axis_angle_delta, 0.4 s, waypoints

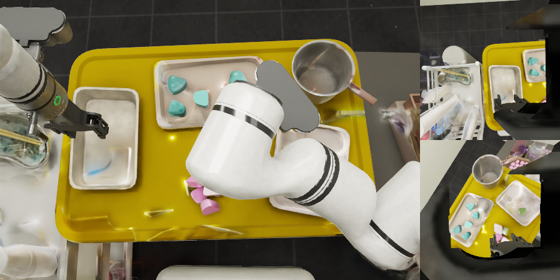R 302 5 76, 15 2 -99, -80 -58 -13, 52. L 353 256 90, 0 0 -100, -3 -100 0, 47. Camera 164 4 700, 27 6 -96, 0 -100 -6

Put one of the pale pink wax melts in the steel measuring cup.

right position: -2.2 2.7 -1.0; rotation: -0.03 0.67 -0.74 7.0; gripper: 5.1
left position: 0.0 0.0 0.0; gripper: 4.7
